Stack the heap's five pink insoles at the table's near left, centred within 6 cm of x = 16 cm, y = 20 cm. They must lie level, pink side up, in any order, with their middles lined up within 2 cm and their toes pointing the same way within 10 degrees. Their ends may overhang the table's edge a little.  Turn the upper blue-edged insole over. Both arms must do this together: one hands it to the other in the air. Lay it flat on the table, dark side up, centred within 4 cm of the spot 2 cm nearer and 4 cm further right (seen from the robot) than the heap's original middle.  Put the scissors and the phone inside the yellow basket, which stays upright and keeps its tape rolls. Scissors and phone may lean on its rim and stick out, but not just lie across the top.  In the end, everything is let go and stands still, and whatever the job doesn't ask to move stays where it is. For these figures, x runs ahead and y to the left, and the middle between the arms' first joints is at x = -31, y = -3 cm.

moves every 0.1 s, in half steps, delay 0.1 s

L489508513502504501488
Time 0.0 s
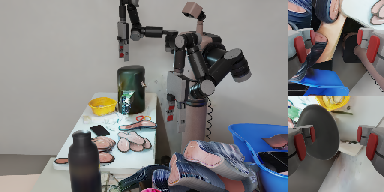C520 R462622797500600500466500594104e486569819 L538659586497600502465497594104e570607573

R502502507 L478516526504508501491
R502502507 L460528545505516504506e500504500
R501502504 L446538559505522504500e493506506
R501502504 L442544566506524502500
R501502504 L436546577507526505500
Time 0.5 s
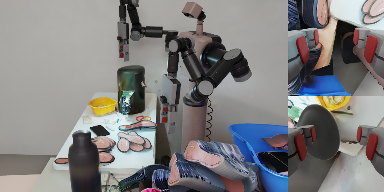C520 R463622797500600500466500594106e486569819 L526667599494600507482492598095e568609576

L435548574507526505500
L433550578508528503500
L437546575508526503500
L437548575508526503500
L434548576509526505500
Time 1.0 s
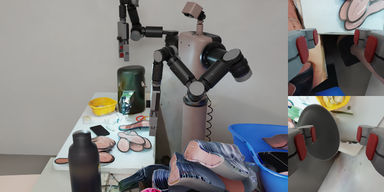C520 R463623797500600500466500594106e486569819 L507681620493599515510485598092e561612586

L437546575507526505500
L438542571508524503500
L441540568508522503500
L459536547505514504500
L478534530504508501500
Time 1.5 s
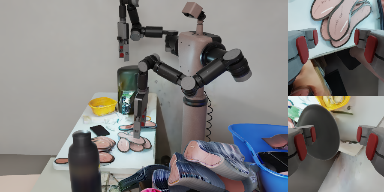C520 R463623797500600500466500594106e486569819 L492693638493597523532480593094e555610598

L491532514
L499532502
L502516501
hold
hold
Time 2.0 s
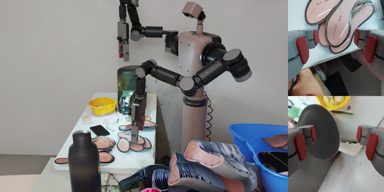C520 R463623797500600500466500594106e486569819 L491699639494597524534480592093e554612600

hold
hold
hold
hold
hold
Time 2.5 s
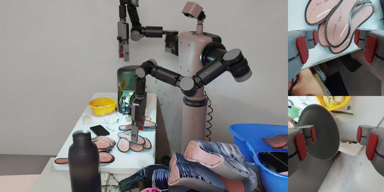C520 R463623797500600500466500594106e486569819 L491699639494597524533480592093e554612600

hold
hold
hold
hold
hold
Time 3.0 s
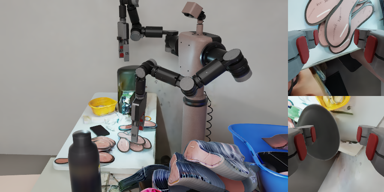C520 R463623797500600500466500594106e486569819 L491699639494597524533480592094e554612600

hold
hold
hold
hold
hold
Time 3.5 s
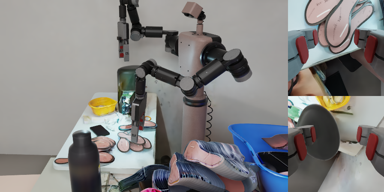C520 R463623797500600500466500594106e486569819 L491699639494597524533480592092e554612600

hold
hold
hold
hold
hold
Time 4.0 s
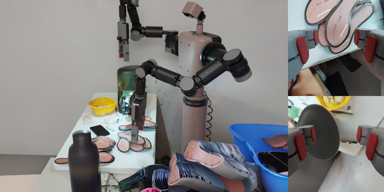C520 R463623797500600500466500594106e486569819 L491699639494597524533480592094e554612600

hold
hold
hold
hold
hold
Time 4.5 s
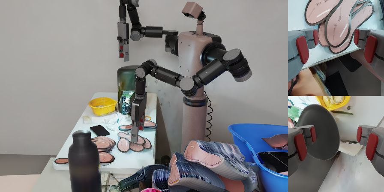C520 R463623797500600500466500594106e486569819 L491699639494597524533480592092e554612600

hold
hold
hold
hold
hold
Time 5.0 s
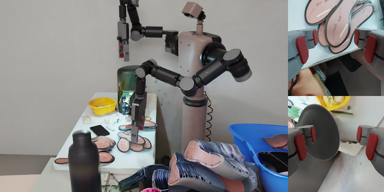C520 R463623797500600500466500594106e486569819 L491699639494597524533480592094e554612600

hold
hold
hold
hold
hold
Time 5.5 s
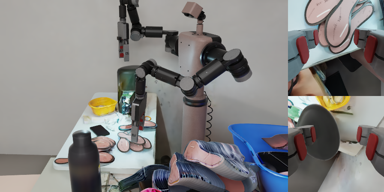C520 R463623797500600500466500594106e486569819 L491699639494597524533480592094e554612600

hold
hold
hold
hold
hold
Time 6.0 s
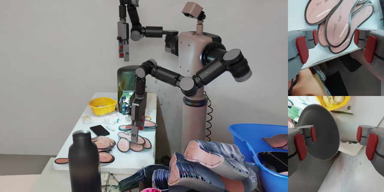C520 R463623797500600500466500594106e486569819 L491699639494597524533479592092e554612600

hold
hold
hold
hold
hold
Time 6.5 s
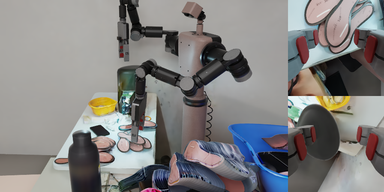C520 R463623797500600500466500594106e486569819 L491699639494597524533479592094e554612600

hold
hold
L502516507493502502500
L505532515489502502500
L507540515493502502500
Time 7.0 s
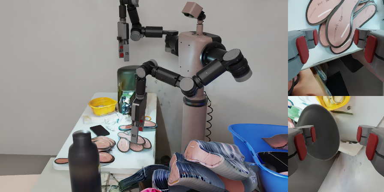C520 R463623797500600500466500594106e486569819 L491702640493598519534484593092e554614602

L503542514495502502500
L501534509
L500526506
L499518502
L501514503
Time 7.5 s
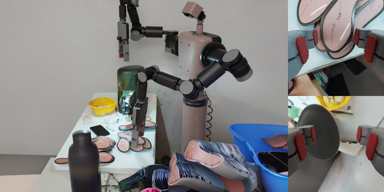C520 R463623797500600500466500594106e486569819 L491710642492598517534486593094e555618604

L499508502500500500478e502510511
L500502500500500500481e501508509
hold
L502500501500500500507
hold
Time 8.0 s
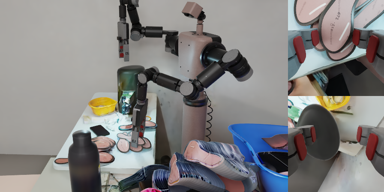C520 R463623797500600500466500594106e486569819 L491711642492598517535487593068e556620605

L500500500500500500511
hold
L500500500500500500508
L500500500500500500505
hold
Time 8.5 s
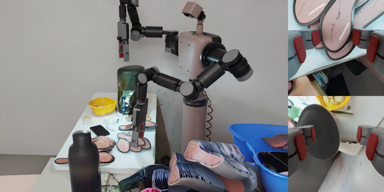C520 R463623797500600500466500594106e486569819 L491711642492598517535487593072e556620605

L500500500500500500507
L499500502500500500505
hold
hold
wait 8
L500478500
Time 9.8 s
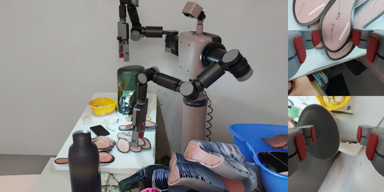C520 R463623797500600500466500594106e486569819 L491711642492598517535487593072e555619605

L500458500
L498454499
L498456499500500500505
L498474499
L497492501
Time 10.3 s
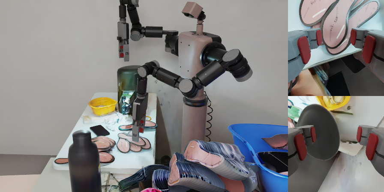C520 R463623797500600500466500594106e486569819 L491701642492598517535487593070e554615605

hold
L500500500500500500507
hold
hold
L500500500500500500505
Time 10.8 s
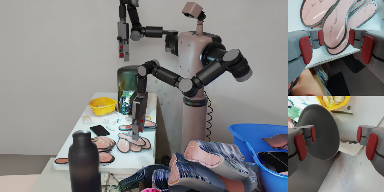C520 R463623797500600500466500594106e486569819 L491701642492598517535487593072e554615605

hold
hold
hold
hold
hold
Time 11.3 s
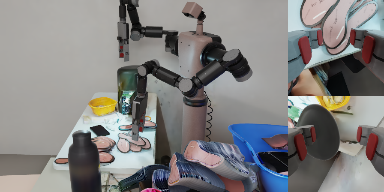C520 R463623797500600500466500594106e486569819 L491701642492598517535487593070e554615605

hold
L500500500500500500506
hold
hold
L500500500500500500506
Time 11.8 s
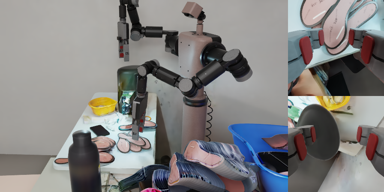C520 R463623797500600500466500594106e486569819 L491701642492598517535487593072e554615605

hold
hold
hold
hold
hold
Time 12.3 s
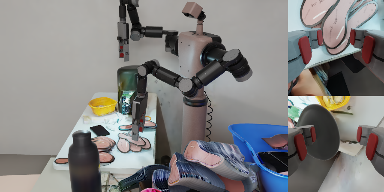C520 R463623797500600500466500594106e486569819 L491701642492598517535487593069e554615605

hold
L500500500500500500506
hold
hold
L500500500500500500506
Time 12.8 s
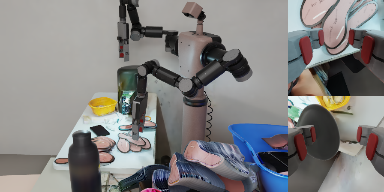C520 R463623797500600500466500594106e486569819 L491701642492598517535487593072e554615605

hold
hold
hold
hold
hold
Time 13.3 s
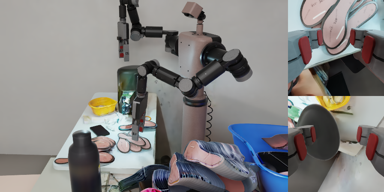C520 R463623797500600500466500594106e486569819 L491701642492598517535487593069e554615605

hold
L500500500500500500505
hold
hold
hold
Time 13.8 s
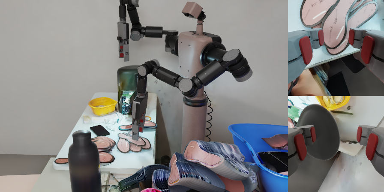C520 R463623797500600500466500594106e486569819 L491701642492598517535487593071e554615605

hold
hold
hold
L500500500500500500505
hold
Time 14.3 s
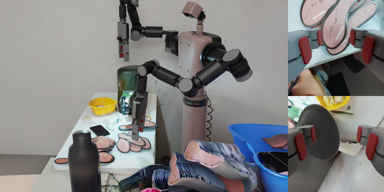C520 R463623797500600500466500594106e486569819 L491701642492598517535487593070e554615605

hold
L500500500500500500506
hold
hold
hold
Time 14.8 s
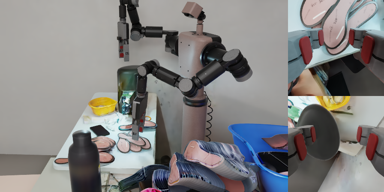C520 R463623797500600500466500594106e486569819 L491701642492598517535487593070e554615605

L500500500500500500505
hold
hold
L500500500500500500505
hold
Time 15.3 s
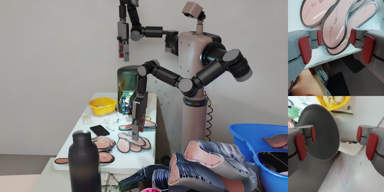C520 R463623797500600500466500594106e486569819 L491701642492598517535487593071e554615605

hold
L500500500500500500505
hold
hold
hold
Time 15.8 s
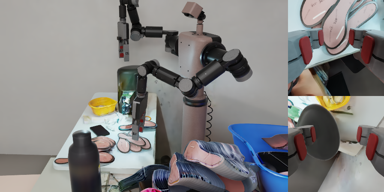C520 R463623797500600500466500594106e486569819 L491701642492598517535487593068e554615605

L500500500500500500505
hold
hold
L500500500500500500507
hold
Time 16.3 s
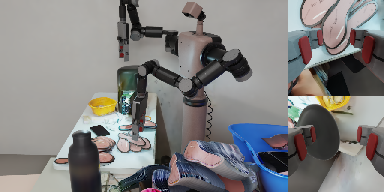C520 R463623797500600500466500594106e486569819 L491701642492598517535487593072e554615605

hold
hold
hold
hold
hold
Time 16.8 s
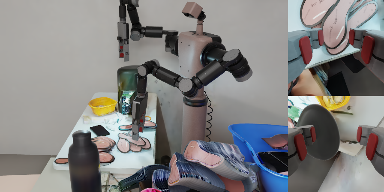C520 R463623797500600500466500594106e486569819 L491701642492598517535487593070e554615605

hold
hold
hold
L500500500500500500505
hold
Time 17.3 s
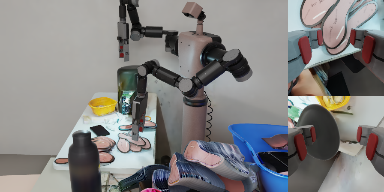C520 R463623797500600500466500594106e486569819 L491701642492598517535487593071e554615605

hold
L500500500500500500506
hold
hold
hold
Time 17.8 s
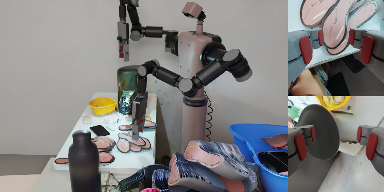C520 R463623797500600500466500594106e486569819 L491701642492598517535487593070e554615605

L500500500500500500505
hold
hold
L500500500500500500505
hold
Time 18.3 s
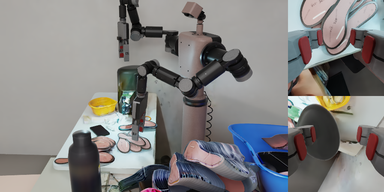C520 R463623797500600500466500594106e486569819 L491701642492598517535487593071e554615605

hold
L500500500500500500506
hold
hold
hold
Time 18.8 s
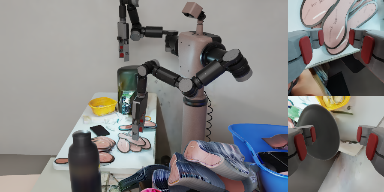C520 R463623797500600500466500594106e486569819 L491701642492598517535487593071e554615605

hold
hold
hold
L500500500500500500505
hold
